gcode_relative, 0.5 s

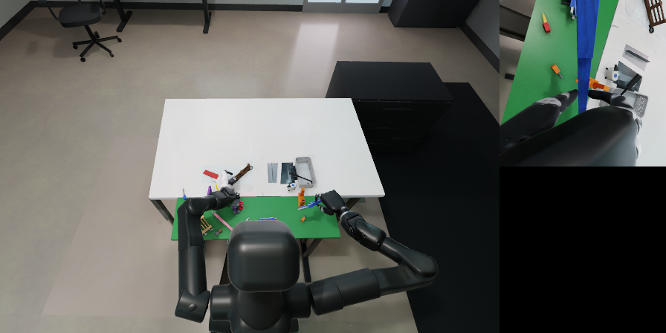R 390 -292 222, 34 32 -89, 87 26 42, 12, tips 3 95 165, 2 129 183, -10 96 122, -27 101 119, -48 106 117. L 638 89 85, 54 -60 -59, 73 68 -1, 17, tips -4 105 163, -3 144 171, 7 110 114, 24 113 115, 42 111 114. Camera -88 40 1249, 56 -3 -83, -4 -100 1

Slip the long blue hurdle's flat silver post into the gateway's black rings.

T1 G91 G1 X0.0 Y0.0 Z0.0 A0.0 B0.0 C0.0 S0.0
T2 G91 G1 X-7.0 Y7.0 Z-4.7 A0.0 B0.0 C0.0 S23.5
